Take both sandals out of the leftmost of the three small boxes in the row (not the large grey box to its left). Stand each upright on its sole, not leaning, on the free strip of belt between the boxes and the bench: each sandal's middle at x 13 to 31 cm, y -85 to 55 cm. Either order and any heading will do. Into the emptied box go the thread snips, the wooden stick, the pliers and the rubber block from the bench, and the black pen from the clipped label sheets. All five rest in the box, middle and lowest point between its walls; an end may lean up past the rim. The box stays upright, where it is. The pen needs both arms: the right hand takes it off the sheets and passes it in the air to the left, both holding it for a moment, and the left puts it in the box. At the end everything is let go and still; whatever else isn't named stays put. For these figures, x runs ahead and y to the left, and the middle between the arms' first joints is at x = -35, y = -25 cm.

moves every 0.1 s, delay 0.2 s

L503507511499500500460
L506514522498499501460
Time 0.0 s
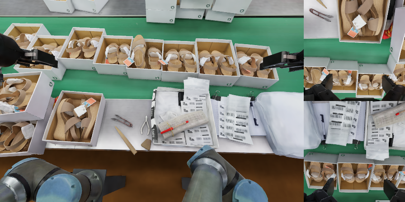C563 R594591325501588547400499504087 L410591330501589546400499504088

L511527542495498502460
L513534553493497503462
L516540563491496503476
L516540564490495504487
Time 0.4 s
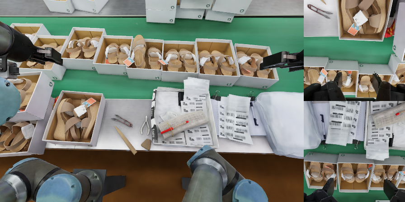C563 R594591325501588547400499504087 L412597340499590543400497502052

L516541565489494504500
L516541565488494504500
L516541565488494504500
L516542564487494505500
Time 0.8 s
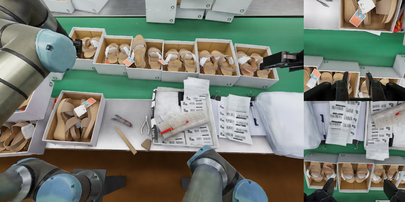C563 R594591325501588547400499504087 L418612363492595530400493497034

L516542564488494505500
L516542564488494505500
L516541565489495504500
L516541565489495504500
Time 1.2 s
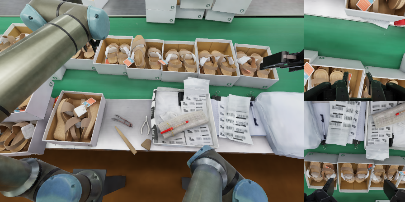C563 R594591325501588547400499504087 L425629390484598512402485490034

L515537558491496503500
L513534551493497502500
L509524536496498501500
L506518526
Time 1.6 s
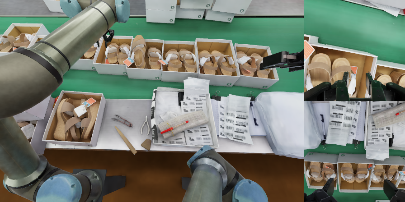C563 R594591325501588547400499504087 L430641409480598500403480488034

L503508511
L501504505
hold
hold
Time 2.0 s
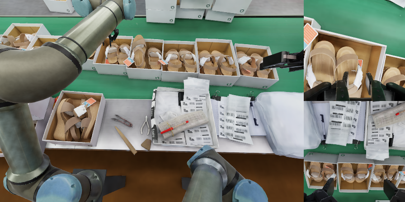C563 R594591325501588547400499504087 L432647418479598498403479487034

L497512498
L495523497
L491540495
L490547496
L490545496
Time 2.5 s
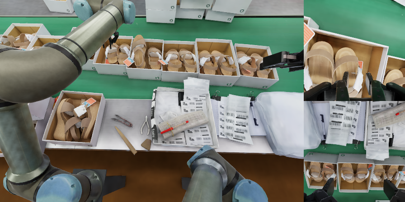C563 R594591325501588547400499504087 L431652417479598498403479487034

L493536498
L495523499
L496517499
L498508499
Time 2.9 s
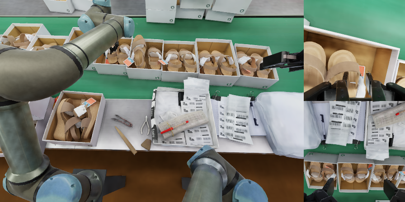C563 R594591325501588547400499504087 L428666416480598498403479487034

L499504500
L500502500
hold
hold
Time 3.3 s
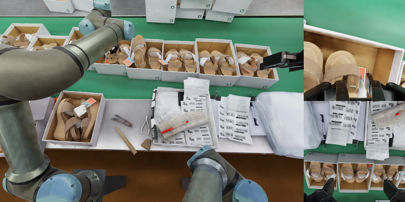C563 R594591325501588547400499504087 L427669416479598498403479487034

hold
L500501500499500501466
L499501500499500501466
L500500500500500501467
L499501500500500500481
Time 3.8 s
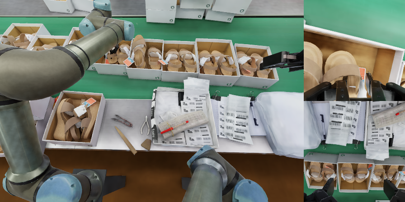C563 R594591325501588547400499504087 L427669416479598497403479487019

L500501500500500500494
L500500499500500500494
L500501499500500500494
hold
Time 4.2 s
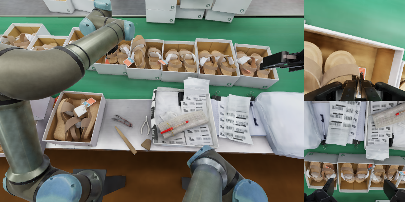C563 R594591325501588547400499504087 L427669416479598497403479487006

L498488500
L496475500
L493450501
L492434501
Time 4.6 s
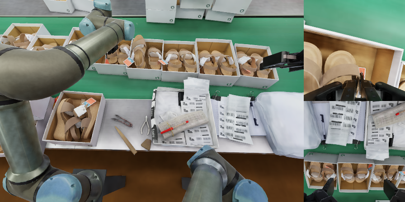C563 R594591325501588547400499504087 L426668416479598497403478487006

L493430502
L494436501
L496453501
L497465500
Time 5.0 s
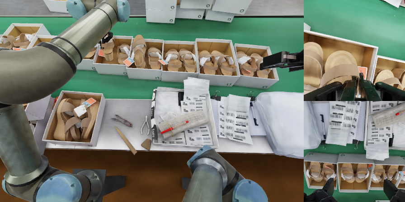C563 R594591325501588547400499504087 L424646416479598497403478487006

L499484500
L499492500
L499498500
L499498500
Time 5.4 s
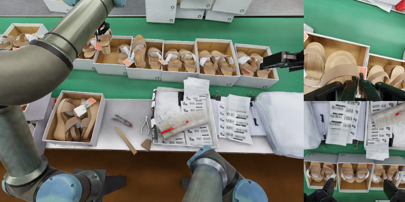C563 R594591325501588547400499504087 L423636416479598497403478487006

L499498500
L499498500
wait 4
L498493491500498500495
L495486481500497500495
L492485468500483500495
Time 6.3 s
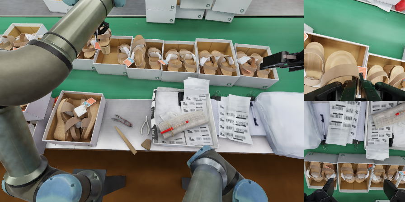C563 R594591325501588547400499504087 L423635416479598497403479487006

L491488462501471499495
L491493462501461499495
L492495465501460499495
L493499469500459499495
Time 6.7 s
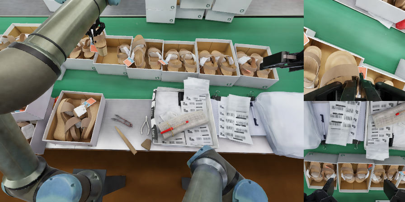C563 R594591325501588547400499504087 L420630405480598493409479464006

L493500469501459499495
L493501469501460499495
L493502468501460499495
L494505469501462499495
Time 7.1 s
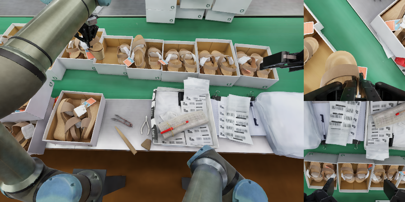C563 R594591325501588547400499504087 L417629391488598485444481419006

L494509470501464499495
L493521470501473499495
L492532470500479499495
L495551479500490499495
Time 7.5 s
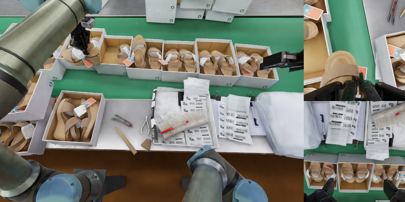C563 R594591325501588547400499504087 L415632382496598483480483404006

L498563489500496500495
L500567498
L500563500
L500548502
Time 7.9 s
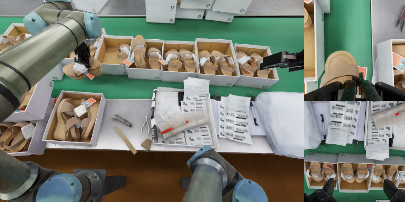C563 R594591325501588547400499504087 L413650375499599484493484402006

L500537500
L500523500
L500518500
L500509500
